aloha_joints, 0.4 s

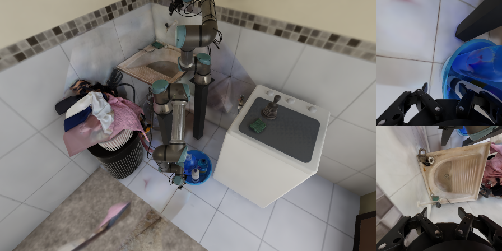R joints 46 -127 110 -96 -70 -42, 379 -287 428, 49 0 -87, -3 100 -1, 88. L joints 220 33 65 -171 -82 -69, -331 358 -733, 9 -32 -94, 29 -90 33, 87. Camera -784 774 1001, 42 -44 -79, -72 -69 0
[3.841, 0.584, 1.139, -2.988, -1.439, -1.198, 1.00, 0.798, -2.210, 1.922, -1.672, -1.221, -0.732, 1.00]

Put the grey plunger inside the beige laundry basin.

[3.850, 0.623, 1.088, -2.970, -1.432, -1.190, 0.54, 0.798, -2.210, 1.922, -1.672, -1.221, -0.732, 1.00]
